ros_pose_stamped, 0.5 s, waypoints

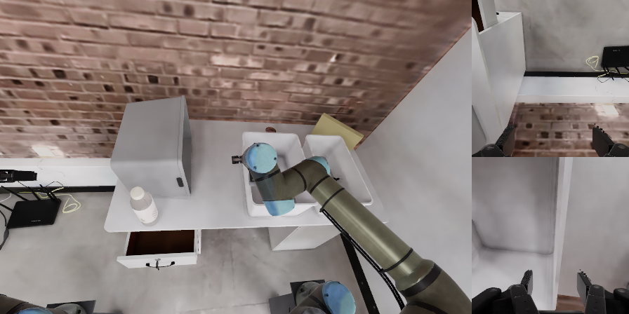R 477 -187 189, 57 -11 -81, 0 99 -13, 55. L 377 533 228, 49 0 -87, -1 100 -1, 88. Camera 0 -4 850, 58 -16 -80, -9 -99 13
right_pose: {position: {x: 0.4766, y: -0.1871, z: 0.1894}, orientation: {x: -0.020, y: 0.952, z: -0.063, w: 0.299}}
right_gripper: {position: 0.0550}
left_pose: {position: {x: 0.3769, y: 0.5326, z: 0.2280}, orientation: {x: -0.005, y: 0.968, z: -0.003, w: 0.252}}
left_gripper: {position: 0.0876}

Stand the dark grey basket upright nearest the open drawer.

right_pose: {position: {x: 0.5349, y: -0.0945, z: 0.1992}, orientation: {x: 0.104, y: 0.921, z: 0.178, w: 0.329}}
right_gripper: {position: 0.0552}
